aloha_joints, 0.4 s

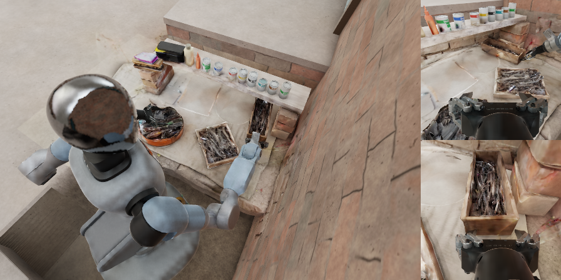R joints -22 82 -9 55 14 -35 -8, 710 -12 44, 63 33 -70, 56 -82 11, 87. L joints 111 -75 -72 -137 -22 33 35, 306 330 247, 80 -21 -57, -26 -97 -1, 104. Camera 36 -417 1273, 31 41 -86, 79 -61 0
[1.937, -1.301, -1.254, -2.387, -0.386, 0.574, 0.609, 1.00, -0.382, 1.425, -0.149, 0.963, 0.249, -0.608, -0.148, 0.84]

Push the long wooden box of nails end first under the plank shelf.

[1.940, -1.303, -1.258, -2.387, -0.385, 0.585, 0.610, 1.00, -0.401, 1.404, -0.145, 1.019, 0.251, -0.635, -0.147, 0.83]
